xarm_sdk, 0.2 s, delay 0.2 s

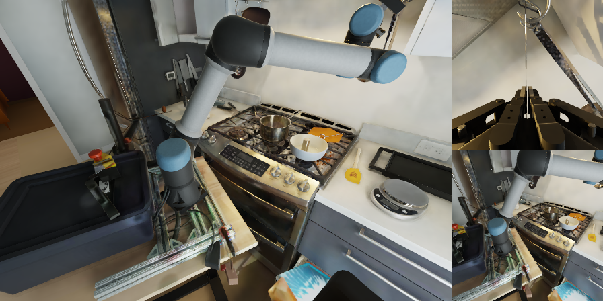R 770 -304 595, 99 14 -6, 8 -82 -57, 3. Camera -239 -504 617, 58 59 -57, 70 -72 -3
arm.set_servo_cartesian([770.3, -303.9, 595.1, -96.3, -54.9, -76.8])
arm.set_gripper_position(25)

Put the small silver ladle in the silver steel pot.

arm.set_servo_cartesian([768.5, -287.5, 623.5, -94.1, -50.1, -78.6])
arm.set_gripper_position(0)
